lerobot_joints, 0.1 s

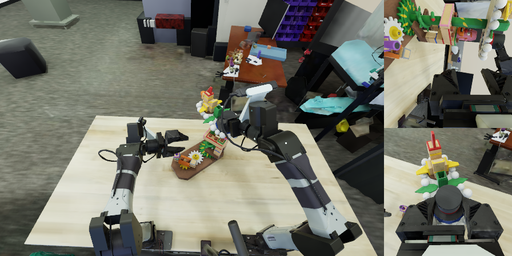R joints 27 85 104 -49 5 1, 401 -71 374, 82 30 -49, 36 -93 3, 58. L joints 8 78 68 -40 70 -41, 329 118 284, 36 -90 -25, 8 -24 97, 57. Camera -58 76 865, 63 1 -78, 4 -100 2
{"right_j1.pos": 26.5, "right_j2.pos": 84.6, "right_j3.pos": 104.3, "right_j4.pos": -49.3, "right_j5.pos": 5.5, "right_j6.pos": 0.8, "right_grip.pos": 62, "left_j1.pos": 8.4, "left_j2.pos": 77.9, "left_j3.pos": 68.3, "left_j4.pos": -40.0, "left_j5.pos": 70.5, "left_j6.pos": -41.2, "left_grip.pos": 61}

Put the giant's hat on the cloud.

{"right_j1.pos": 26.5, "right_j2.pos": 84.6, "right_j3.pos": 103.8, "right_j4.pos": -49.6, "right_j5.pos": 5.4, "right_j6.pos": 1.0, "right_grip.pos": 17, "left_j1.pos": 8.4, "left_j2.pos": 77.9, "left_j3.pos": 68.3, "left_j4.pos": -40.0, "left_j5.pos": 70.5, "left_j6.pos": -41.2, "left_grip.pos": 62}
